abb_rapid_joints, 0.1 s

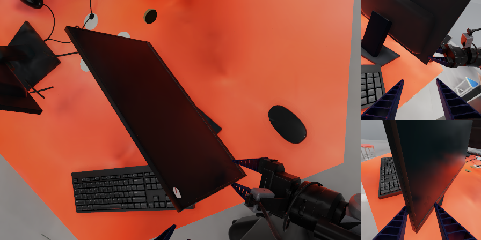R joints 13 -58 44 -116 7 -18 -72, 223 -68 127, 51 83 -22, 86 -49 12, 50. L joints 32 63 -58 -119 37 -41 96, 110 93 155, 72 -67 -17, -54 -70 47, 62. Camera 233 -282 862, 18 39 -90, -24 -88 -42
T_ROB_R: MoveAbsJ [12.7,-57.5,43.5,-115.7,6.8,-17.9,-71.9], vmax, fine, tool0;
T_ROB_R: g_MoveTo 49.7;
T_ROB_L: MoveAbsJ [32.1,62.5,-58.2,-119.1,36.6,-40.9,96.0], vmax, fine, tool0;
T_ROB_L: g_MoveTo 61.8;

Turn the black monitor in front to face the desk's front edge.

T_ROB_R: MoveAbsJ [16.0,-53.6,40.9,-115.6,8.0,-18.7,-75.6], vmax, fine, tool0;
T_ROB_R: g_MoveTo 37.1;
